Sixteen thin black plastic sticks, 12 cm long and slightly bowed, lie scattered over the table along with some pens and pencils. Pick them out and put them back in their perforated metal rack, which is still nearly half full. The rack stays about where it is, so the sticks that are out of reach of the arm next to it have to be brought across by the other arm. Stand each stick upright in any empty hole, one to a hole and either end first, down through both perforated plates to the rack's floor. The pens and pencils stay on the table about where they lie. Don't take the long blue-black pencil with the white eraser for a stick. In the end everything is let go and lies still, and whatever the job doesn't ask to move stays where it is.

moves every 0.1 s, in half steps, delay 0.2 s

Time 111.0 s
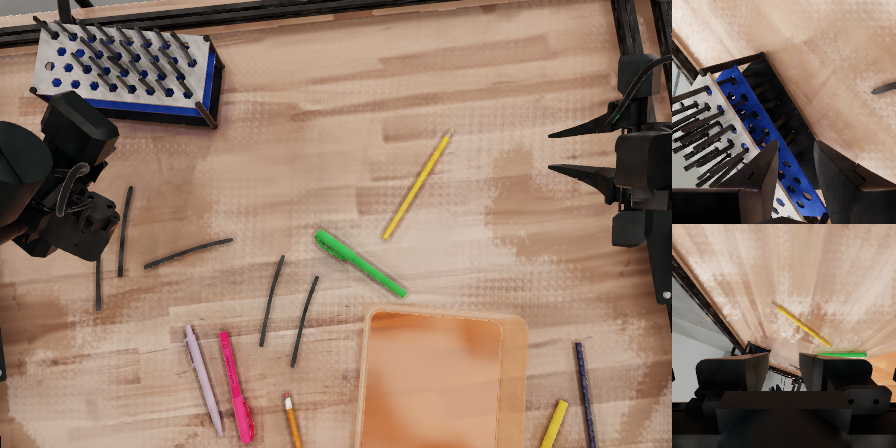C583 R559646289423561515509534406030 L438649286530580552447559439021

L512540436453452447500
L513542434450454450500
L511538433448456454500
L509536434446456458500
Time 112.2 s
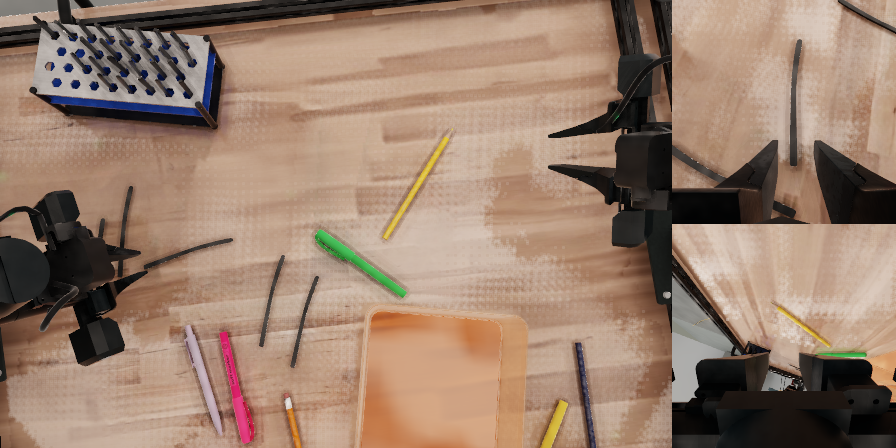C583 R559646289423561515509534406030 L442665258558578523537500407021

hold
L506512502
L509526504
L509532504
L506534501
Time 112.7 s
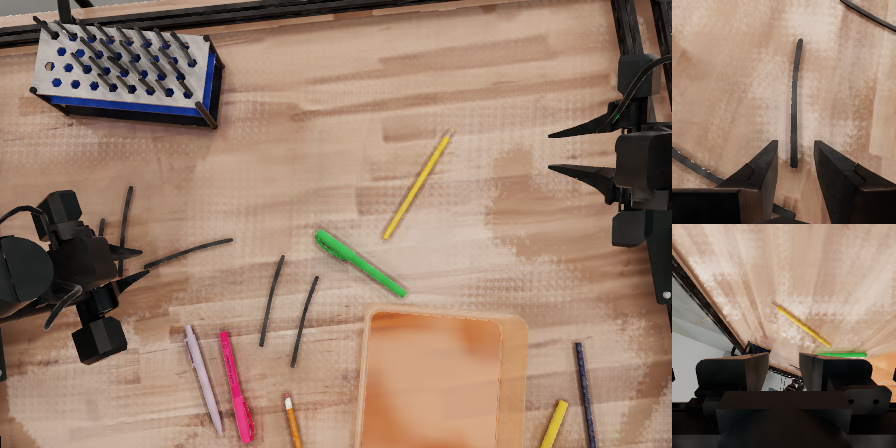C583 R559646289423561515509534406030 L443667258558578523538500407021

L504526502
L502520501
L499512502500500500478
L500506500500500500478
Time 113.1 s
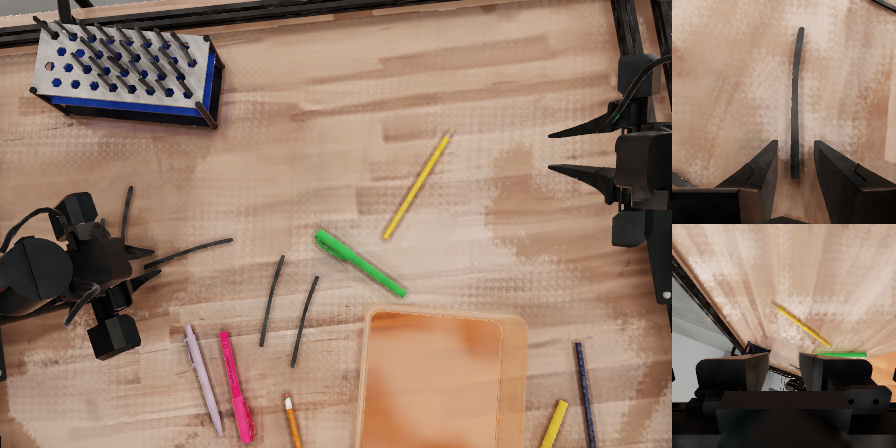C583 R559646289423561515509534406030 L444672259558578523537500407021

L500502500500500500489
hold
hold
hold
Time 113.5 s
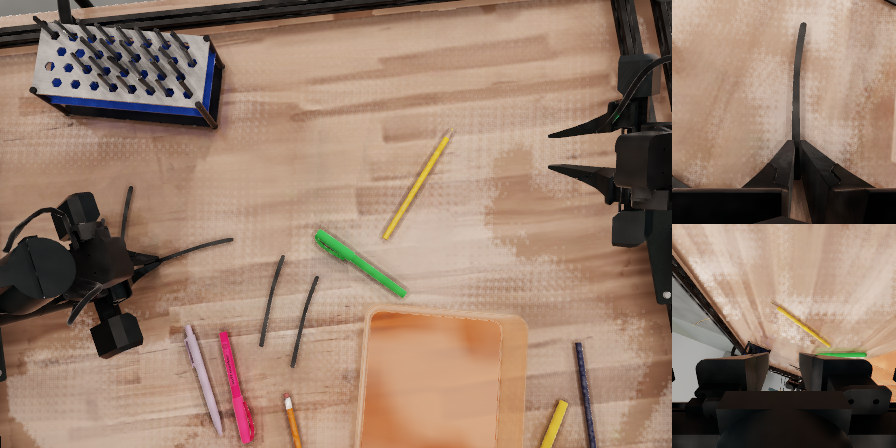C583 R559646289423561515509534406030 L444673259558578523538500407003

L501492509507504503497
L502484520516506509497
L509458545533514519497
L509440565548522529497
L500422576556528541497
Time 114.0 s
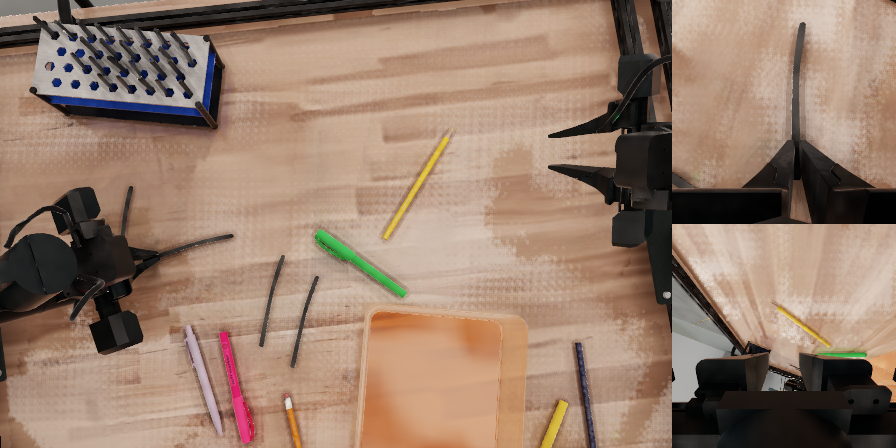C583 R559646289423561515509534406030 L445671262556579527534508406003

L496412576556530548497
L486404572553530553497
L480402568550530556497
L475400563544532560497
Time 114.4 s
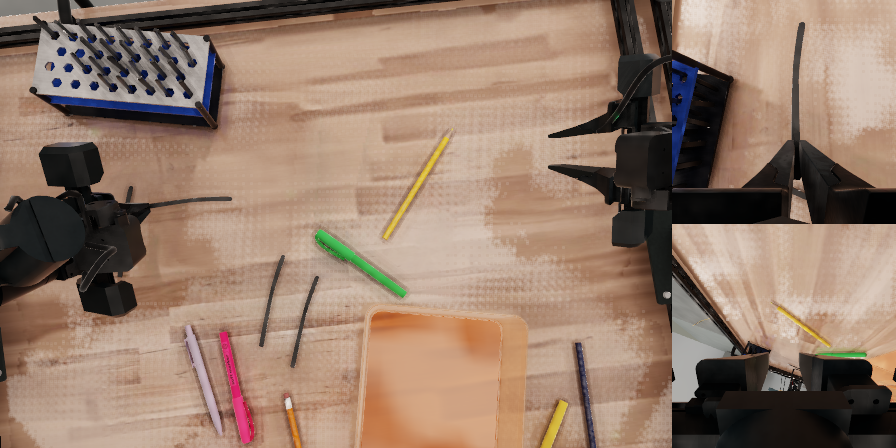C583 R559646289423561515509534406030 L445656276540579546506548413003

L471398562541530561497
L468396556535530565497
L464394554533528566497
L460398553528528571497
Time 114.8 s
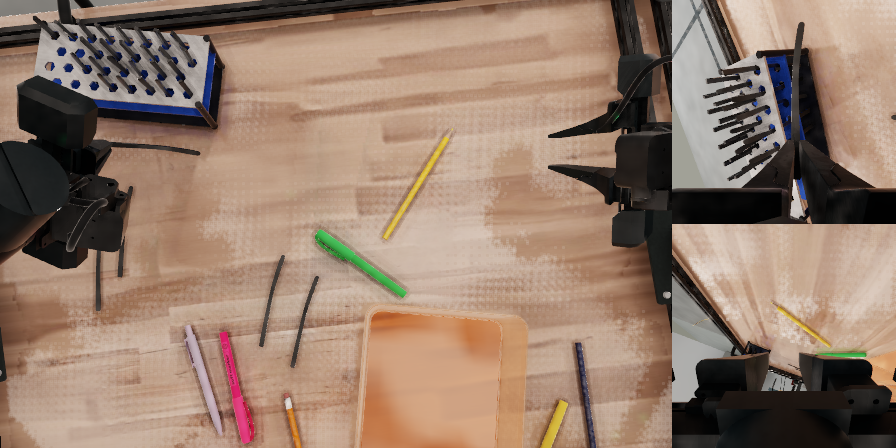C583 R559646289423561515509534406030 L440636289521574563464566434003

L458404554525526574497
L460426553518522575497
L461448551511516576497
L476496542503512560497
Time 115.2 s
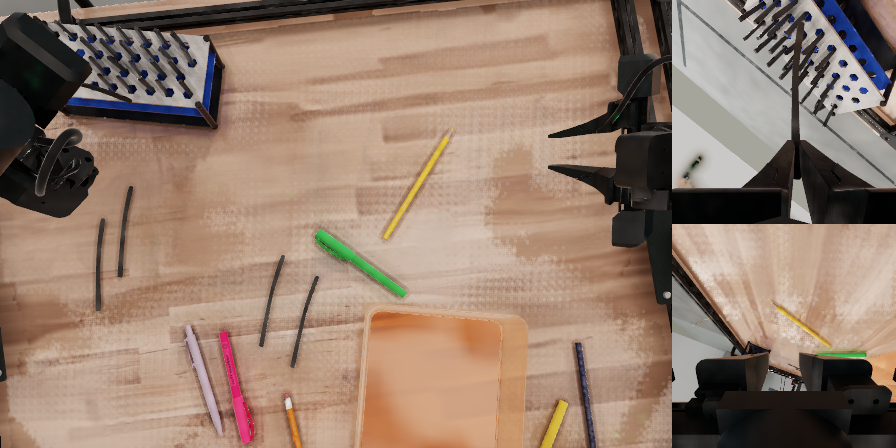C583 R559646289423561515509534406030 L433617300500567575424548457003

L488534532496510544497
L499554517497504523497
L499550506499500506497
L502536501
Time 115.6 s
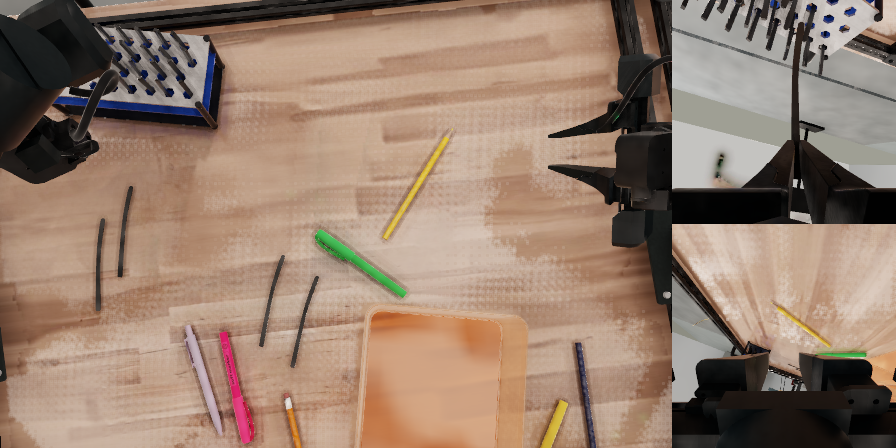C583 R559646289423561515509534406030 L429617308482562576408517465003

L502524501
L500510500
hold
hold
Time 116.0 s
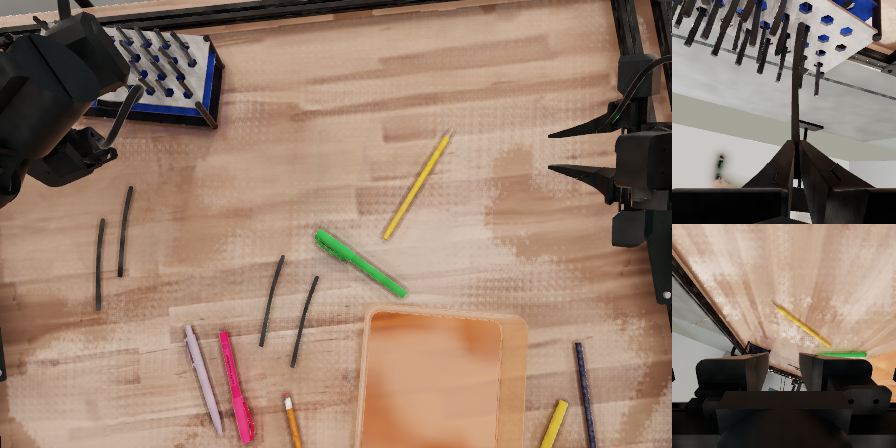C583 R559646289423561515509534406030 L429624308481562576408516465003

hold
L500504500
L500510500
L500516500
L500518500
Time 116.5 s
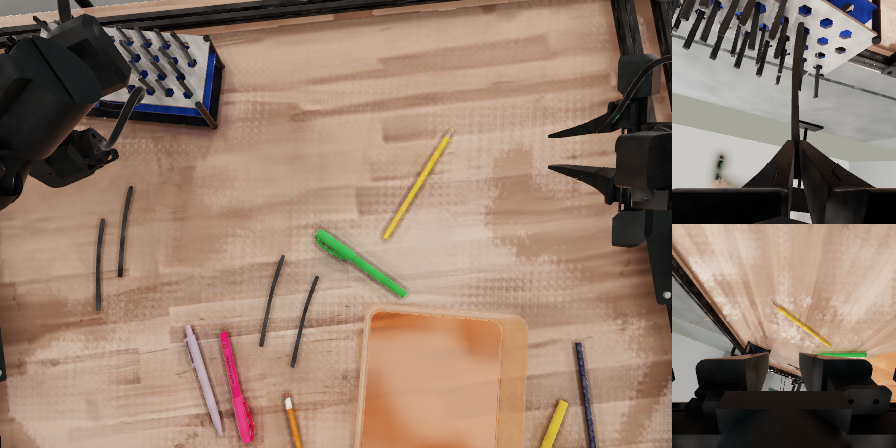C583 R559646289423561515509534406030 L429625308481562576408516465003

L502524501
L502530501
L502534501
L503534499
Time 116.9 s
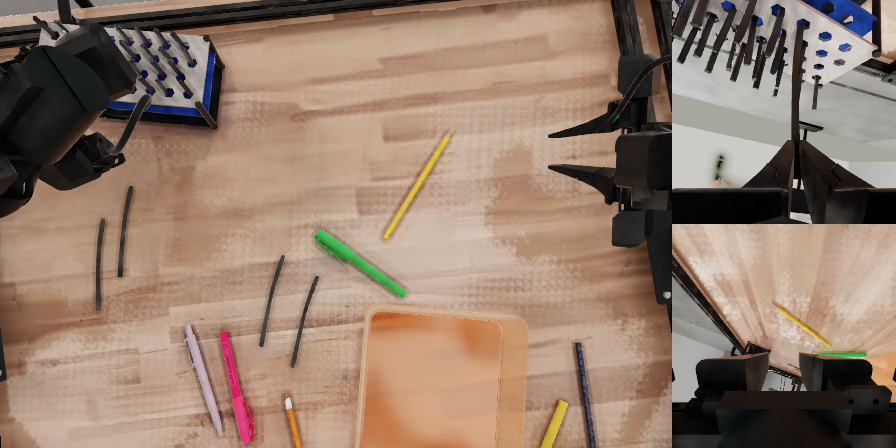C583 R559646289423561515509534406030 L429629308481562576408516465003

L503532499499502502497
L502532501
L504542502498500506497
L507556503496500509497
